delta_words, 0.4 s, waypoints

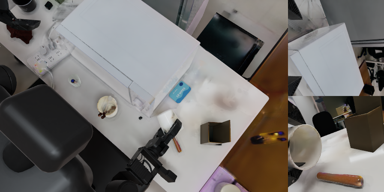R 114 1041 165, 54 38 75, -50 86 -8, 78. L -347 776 509, 76 60 26, 33 -2 -94, 108. Camera 1124, 0 97 26, 100 0 0

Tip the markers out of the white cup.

R left 9 down 5 near 12 tipnear 10 ccw 7 tipright 13 close 11
